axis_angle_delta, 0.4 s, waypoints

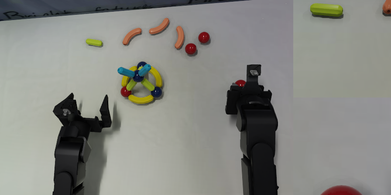R 502 -181 45, 69 5 -72, 7 -100 -1, 34. L 434 240 65, 93 2 -38, 2 -100 -1, 99. Camera 288 -26 752, 23 14 -96, 10 -99 -12

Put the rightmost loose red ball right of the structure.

right position: -1.3 -0.9 -1.7; rotation: -0.30 0.07 -0.95 0.6; gripper: 2.0
left position: 0.0 0.2 0.1
